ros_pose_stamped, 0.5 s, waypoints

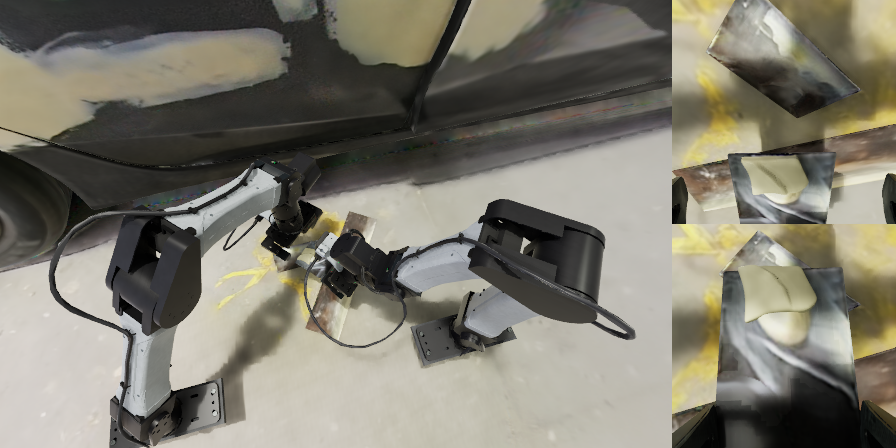R 218 -72 101, 45 42 -79, 67 -74 0, 71. L 296 -4 132, -7 -5 -100, 67 -74 -1, 98. Camera -24 -20 822, 44 -11 -89, -25 -97 0
right_pose: {position: {x: 0.2185, y: -0.0718, z: 0.1013}, orientation: {x: -0.881, y: -0.342, z: -0.304, w: 0.119}}
right_gripper: {position: 0.0709}
left_pose: {position: {x: 0.2960, y: -0.0038, z: 0.1320}, orientation: {x: 0.932, y: 0.360, z: -0.044, w: 0.011}}
left_gripper: {position: 0.0982}

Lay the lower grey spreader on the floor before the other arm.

right_pose: {position: {x: 0.2233, y: -0.0695, z: 0.1088}, orientation: {x: -0.876, y: -0.341, z: -0.318, w: 0.120}}
right_gripper: {position: 0.0654}
left_pose: {position: {x: 0.2960, y: -0.0039, z: 0.1321}, orientation: {x: 0.932, y: 0.360, z: -0.044, w: 0.012}}
